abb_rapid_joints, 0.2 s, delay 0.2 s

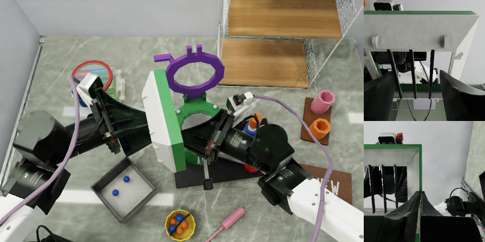R joints 37 79 40 37 -27 90, 255 29 273, 43 90 -2, -1 -1 -100, 3. L joints -19 56 45 11 45 -90, 240 79 350, 47 -88 -1, 1 0 100, 62. Camera 6 -4 869, 43 5 -90, 5 -100 -3
T_ROB_R: MoveAbsJ [37.1,78.5,40.2,36.9,-27.0,90.2], vmax, fine, tool0;
T_ROB_R: g_MoveTo 3.4;
T_ROB_L: MoveAbsJ [-18.5,56.5,44.9,11.2,44.9,-90.3], vmax, fine, tool0;
T_ROB_L: g_MoveTo 61.5;

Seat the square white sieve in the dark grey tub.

T_ROB_R: MoveAbsJ [37.0,78.6,40.3,37.8,-27.4,90.1], vmax, fine, tool0;
T_ROB_R: g_MoveTo 0.0;
T_ROB_L: MoveAbsJ [-14.1,54.4,44.0,8.7,51.2,-90.4], vmax, fine, tool0;
T_ROB_L: g_MoveTo 62.0;
